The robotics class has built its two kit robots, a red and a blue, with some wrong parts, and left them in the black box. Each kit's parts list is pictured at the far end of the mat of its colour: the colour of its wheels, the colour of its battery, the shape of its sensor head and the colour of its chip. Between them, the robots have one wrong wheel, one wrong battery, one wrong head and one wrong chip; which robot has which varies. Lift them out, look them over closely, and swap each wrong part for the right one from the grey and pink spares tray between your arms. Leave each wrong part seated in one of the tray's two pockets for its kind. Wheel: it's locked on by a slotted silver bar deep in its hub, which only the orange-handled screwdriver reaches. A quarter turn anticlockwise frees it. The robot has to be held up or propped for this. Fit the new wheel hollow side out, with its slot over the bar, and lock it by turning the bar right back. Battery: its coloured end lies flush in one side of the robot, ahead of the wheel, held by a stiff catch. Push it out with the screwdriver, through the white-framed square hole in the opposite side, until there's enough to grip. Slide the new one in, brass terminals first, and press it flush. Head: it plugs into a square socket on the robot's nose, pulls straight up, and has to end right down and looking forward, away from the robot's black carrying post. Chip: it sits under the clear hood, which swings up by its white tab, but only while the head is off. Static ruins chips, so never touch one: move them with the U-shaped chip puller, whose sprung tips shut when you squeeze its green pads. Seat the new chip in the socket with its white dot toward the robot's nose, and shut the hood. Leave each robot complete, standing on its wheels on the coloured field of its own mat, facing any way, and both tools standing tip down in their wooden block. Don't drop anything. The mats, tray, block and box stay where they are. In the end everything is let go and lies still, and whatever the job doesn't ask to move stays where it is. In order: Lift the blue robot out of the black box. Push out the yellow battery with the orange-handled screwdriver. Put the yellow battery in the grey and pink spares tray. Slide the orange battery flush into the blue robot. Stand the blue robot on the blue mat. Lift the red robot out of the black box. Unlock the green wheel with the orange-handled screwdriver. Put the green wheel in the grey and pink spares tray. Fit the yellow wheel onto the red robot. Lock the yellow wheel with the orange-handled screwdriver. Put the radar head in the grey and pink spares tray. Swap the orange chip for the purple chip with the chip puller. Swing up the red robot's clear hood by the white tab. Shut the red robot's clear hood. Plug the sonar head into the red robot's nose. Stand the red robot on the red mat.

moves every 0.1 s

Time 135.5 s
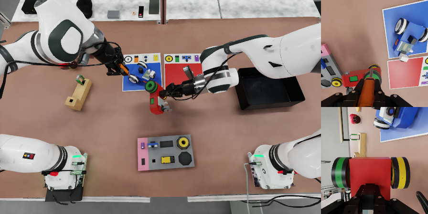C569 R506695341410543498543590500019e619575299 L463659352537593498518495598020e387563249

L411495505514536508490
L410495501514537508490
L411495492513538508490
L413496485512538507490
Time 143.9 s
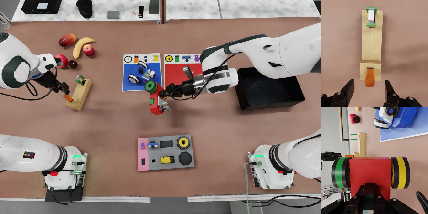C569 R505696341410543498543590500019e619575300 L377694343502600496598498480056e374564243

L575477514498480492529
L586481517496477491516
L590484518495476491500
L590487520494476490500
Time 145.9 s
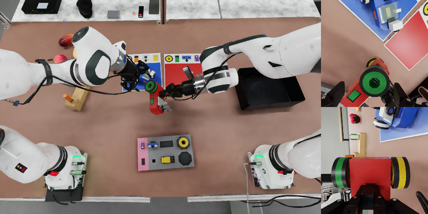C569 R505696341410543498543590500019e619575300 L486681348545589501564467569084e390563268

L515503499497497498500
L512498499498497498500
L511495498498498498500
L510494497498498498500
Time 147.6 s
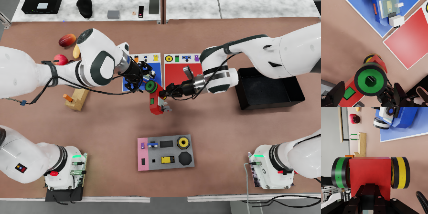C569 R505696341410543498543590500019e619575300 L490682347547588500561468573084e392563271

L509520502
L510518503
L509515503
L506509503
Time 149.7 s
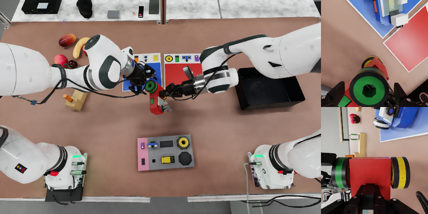C569 R505696341410543498543590500019e619575300 L493688347547588500560468573084e396564276

L499500500500500500460
L499500500500500500460
L499499500500500500460
L499500500500500500460
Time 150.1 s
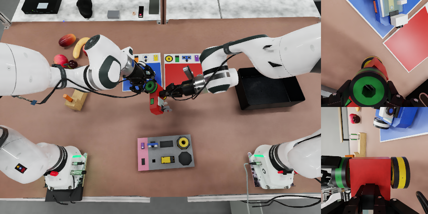C569 R505696341410543498543590500019e619575300 L493688348547588500560468573064e396564276

L499500500500500500460
L499500500500500500460
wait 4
L498497500
L497495500
L496493500
L495491500
L494488500
L493487499
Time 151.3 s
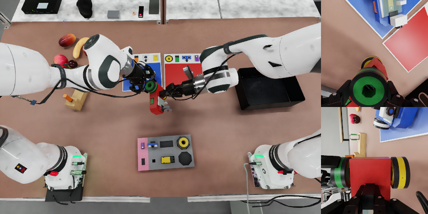C569 R505696341410543498543590500019e619575300 L493688348547588501560468573064e396564276

L490482499
L488479498
L488471494501503501490
L487464491503507502490
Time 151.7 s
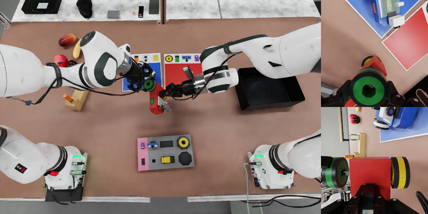C569 R505696342410543498543590500019e619575300 L491683348548588500560467573064e393563272

L498461476510520505490
L507460463516532507490
L518467449521542508490
L526476440523548509490
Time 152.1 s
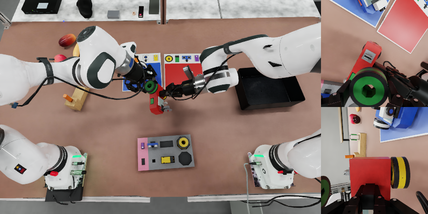C569 R505696341410543498543590500019e619575300 L494674340545589499577462551064e389562265

L530486435523551509490
L531493435523552509490
L531497437522553509490
L532497440521553509490
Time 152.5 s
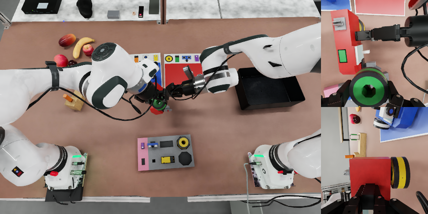C569 R505696341410543498543590500019e619575300 L505672316536593498592464487064e389562259

L535495442520554509490
L538495443519554509490
L542496443517554509490
L545499443516554509490
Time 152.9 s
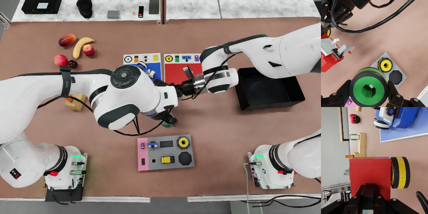C569 R505696341410543498543590500019e619575300 L513671299529596499576477439064e390562258

L547500443514555509490
L548501443513555508490
L546508448512555508490
L543515454511555508490
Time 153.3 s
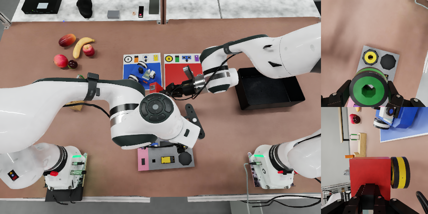C569 R505696341410543498543590500019e619575300 L524672277520598500524495403064e399564264

L535535466509555509490
L530552477508556509490
L525565485506556509490
L523571488504556508490
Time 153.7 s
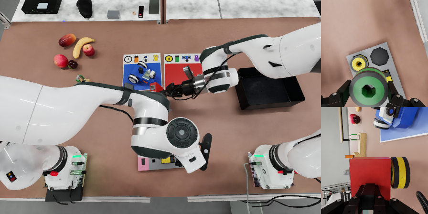C569 R505696341410543498543590500019e619575300 L529687269510599500466504406064e413570274

L524571488503555507490
L526568487502554506490
L526560487502548505490
L526553489502542504490
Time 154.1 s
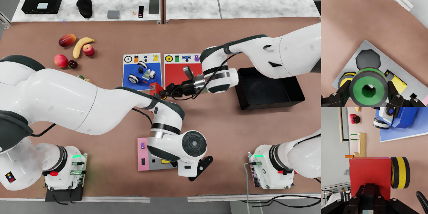C569 R505696341410543498543590500019e619575300 L531709264501600499421500438064e428580284

L523544494502530502490
L520537500502521501490
L517528504502512500490
L516521507502506499490
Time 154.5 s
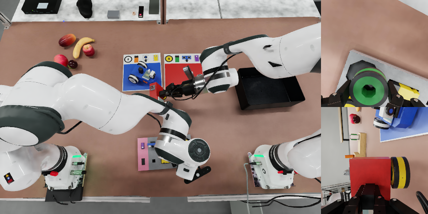C569 R505696341410543498543590500019e619575300 L532722261498600498410497457064e436589287

L515511507502503498490
L516503507502501498490
L515498506503501497490
L515496506503501497490
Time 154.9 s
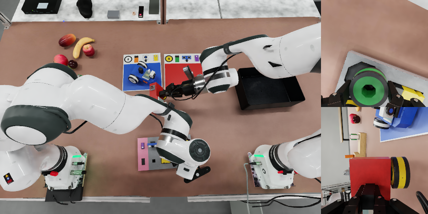C569 R505696341410543498543590500019e619575300 L533725262497600498409497459064e438591288

L514496506503500497490
L513496506502500497490
L511497505
L508499503
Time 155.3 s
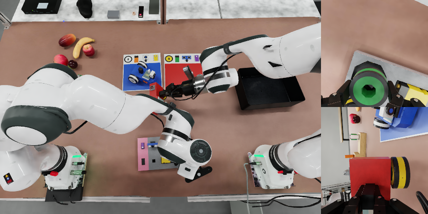C569 R505696341410543498543590500019e619575300 L536723263499600500408500460064e438592288

L504501501
hold
L499501499
L499500498
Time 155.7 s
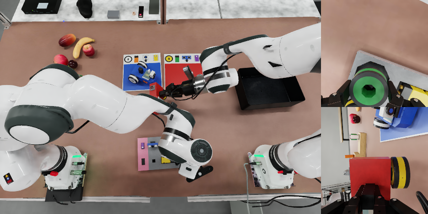C569 R505696341410543498543590500019e619575300 L537724263500600501409500459064e439592288

L499498499
L499498499
L499498499
L499498500
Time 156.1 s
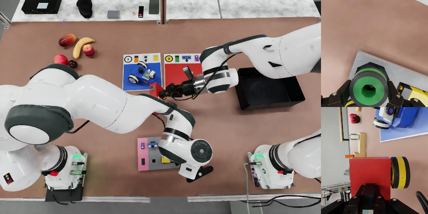C569 R505696341410543498543590500019e619575300 L537724263500600500409500459064e439592289

L498499501
L498499501
L498500500
L498500500
L498500500
L497505499
L497509499
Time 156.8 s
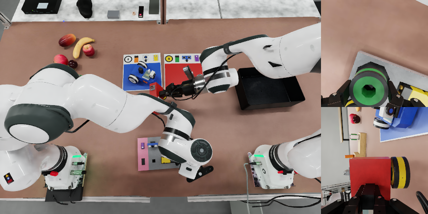C569 R505696341410543498543590500019e619575300 L537724263500600500409500459064e439593289

L498511499
L499512499
L500511499
L502510500
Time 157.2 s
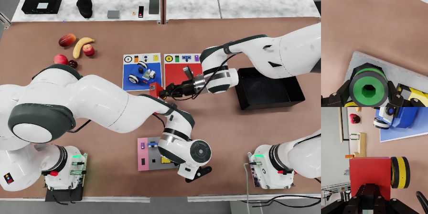C569 R505696341410543498543590500019e619575300 L535726263499600500409499459064e439594289

L503508501
L504507501
L504507501
L504507502
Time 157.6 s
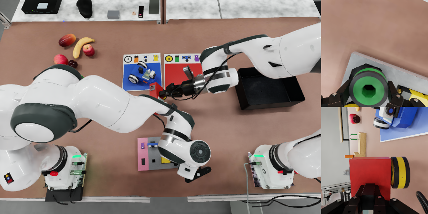C569 R505696341410543498543590500019e619575300 L535727262498600500409499459064e440594290

L504507502
L504507501
L504507501
L504507501
L504507501
L504507501
L504507501
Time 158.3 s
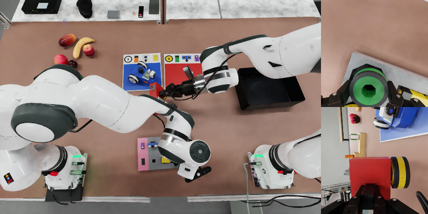C569 R505696341410543498543590500019e619575300 L535728262499600500409499459064e440594290

L503507501
L503507501
L503507501
L503507501
L503507501
L503507501
L503507501
L503507501
L503507501
L503507501
L503506501
L503504501
L503503501
L503501501
L503501501
L503501501
L503501501
L503500500
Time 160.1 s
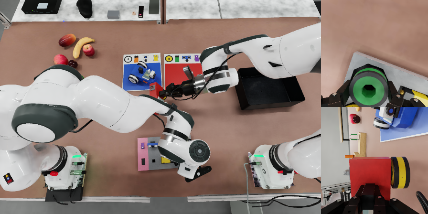C569 R505696341410543498543590500019e619575300 L536728263500600500409500459064e440594289

L503500500
L503500500
L502501500
L501502500
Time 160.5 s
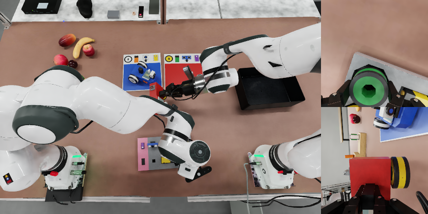C569 R505696341410543498543590500019e619575300 L536728263500600501409500459064e441595289

L500503500
L500503500
L500502500
hold
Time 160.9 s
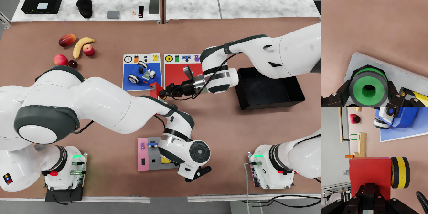C569 R505696341410543498543590500019e619575300 L536729263499600500409500459064e441595289

hold
hold
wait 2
L500500500500500500520
L500500500500500500520
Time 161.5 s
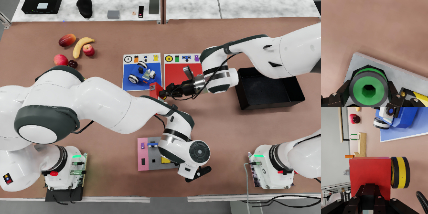C569 R505696341410543498543590500019e619575300 L536729263500600500409500459064e441595289

L500500500500500500520
L500500500500500500514
hold
hold
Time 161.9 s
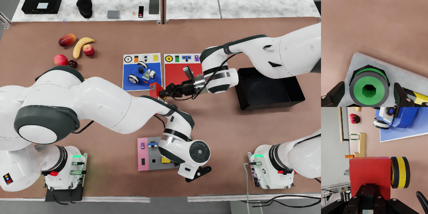C569 R505696341410543498543590500019e619575300 L536729263500600500409500459084e441595289

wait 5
L500493500
L500484500
L500473500
L498463500
L493460515
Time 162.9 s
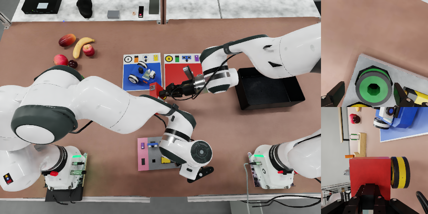C569 R505696341410543498543590500019e619575300 L539725263501600501409502459084e440594289

L489460529
L486469545
L484478554498501502500
L482492547497502502500
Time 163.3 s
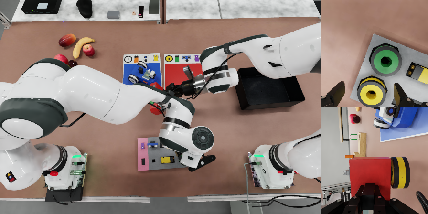C569 R505696341410543498543590500019e619575300 L539717277502600503409503458084e435590292

L482503536497502503500
L484510516497502503500
L488514502497502502500
L492511494497502501500
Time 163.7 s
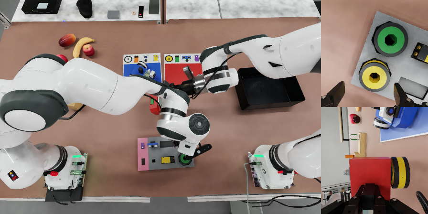C569 R505696341410543498543590500019e619575300 L536719285501600502409502458084e434590295

L494508493497502501500
L495503496
L496500498
L497499498
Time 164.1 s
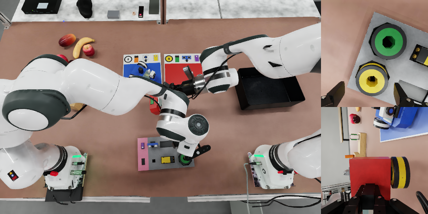C569 R505696341410543498543590500019e619575300 L536721284500600501409500458084e434591296

L497499498
L497499498
L497499498
L497499498
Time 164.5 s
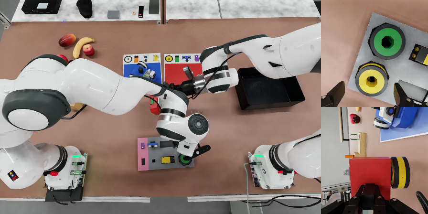C569 R505696341410543498543590500019e619575300 L535722283500600500409500459084e434591296

L497499499
L497498499
L498498500
L498497501
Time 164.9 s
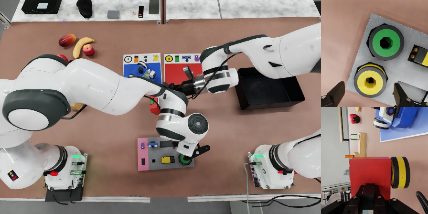C569 R505696341410543498543590500019e619575300 L535722283500600499409499459084e434591296

L499497501
L499497501
L499498501
hold
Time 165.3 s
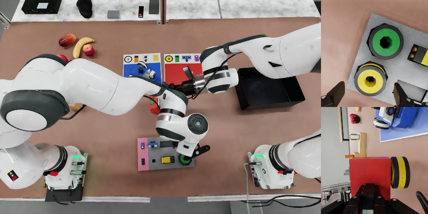C569 R505696341410543498543590500019e619575300 L535721283500600500409500459084e434591295

hold
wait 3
L500507500
L500513500
L500519500
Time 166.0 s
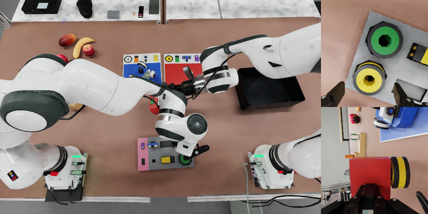C569 R505696341410543498543590500019e619575300 L534722284499600500409500459084e434591295

L502524499
L504524499
L505522498
L506517499
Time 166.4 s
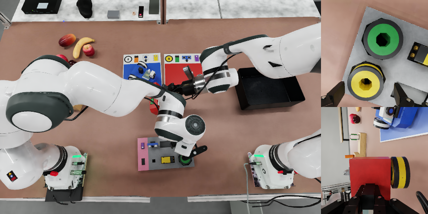C569 R505696341410543498543590500019e619575300 L533726283499600500409499459084e435592295

L507512500
L507509501
L508507501
L507506501
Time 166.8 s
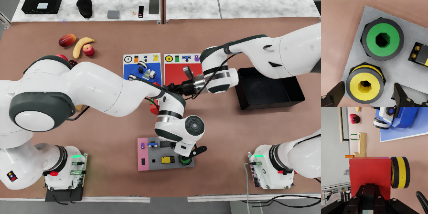C569 R505696341410543498543590500019e619575300 L533728283499600500408499460084e436593296

L507505500
L505504499
L504501499
L502499498
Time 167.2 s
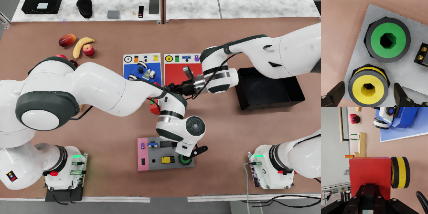C569 R505696341410543498543590500019e619575300 L535730284500600500409500459084e437595296

L500498498
L499497499
L498498500
L497499501
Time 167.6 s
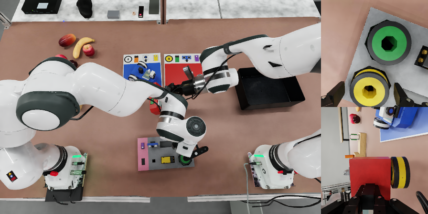C569 R505696341410543498543590500019e619575300 L535729283500600500409500459084e437595296

L497499502
L497499502
L497499502
L497499502
L497499501500500500460
L497499501500500500460
L498499500500500500460
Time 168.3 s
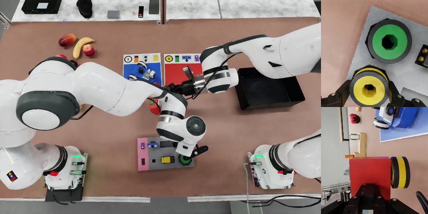C569 R505696341410543498543590500019e619575300 L535729284500600500409500459067e437595297

L498499499500500500460
L498499499500500500460
L498499499500500500460
L498499499500500500460
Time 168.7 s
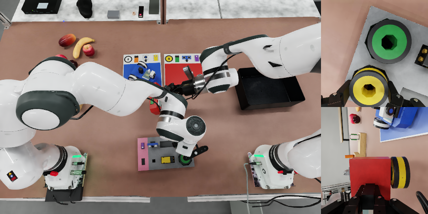C569 R505696341410543498543590500019e619575300 L535729283500600499409500459064e437595297

L498499500
L498499500
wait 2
L500494500
L501489499
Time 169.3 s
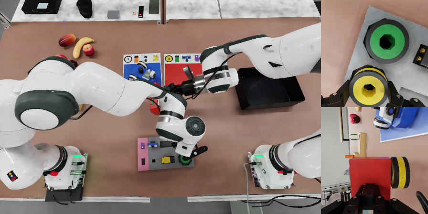C569 R505696341410543498543590500019e619575300 L534729283500600500409500459064e437595297

L501479499
L500470499
L499458501499498500490
L497449502499496499490
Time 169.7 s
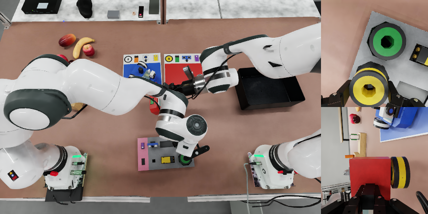C569 R505696341410543498543590500019e619575300 L535721284501600501409501458064e433590296

L493434505498490497490
L490422508497486495490
L486412511497482493490
L484407514498480492490
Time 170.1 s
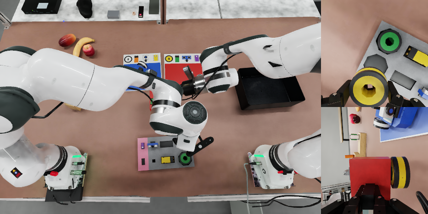C569 R505696341410543498543590500019e619575300 L535703285506600498414504449064e424581292

L481406516498478491490
L480406518498477491490
L473414528497476490490
L467421539497475489490
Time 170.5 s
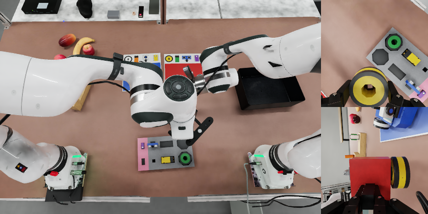C569 R505696341410543498543590500019e619575300 L530676291515599498430509430064e408568279

L457440553496476488490
L450455564496477488490
L446472570496479488490
L447481573495480487490
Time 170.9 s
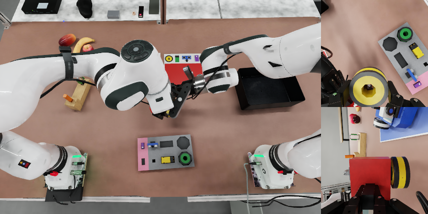C569 R505696341410543498543590500019e619575300 L512663311524597499454510412064e394563259

L451488572495480486490
L454492571494481486490
L458500568494481486490
L461507566494481485490
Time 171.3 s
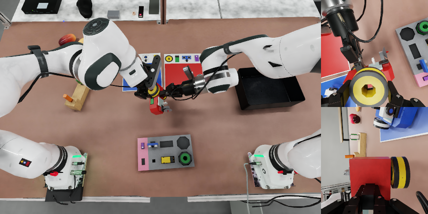C569 R505696341410543498543590500019e619575300 L494665333533594499476508403064e390563255

L471518554494484486490
L480526543495486487490
L496529530496491490490
L508530522496494491490
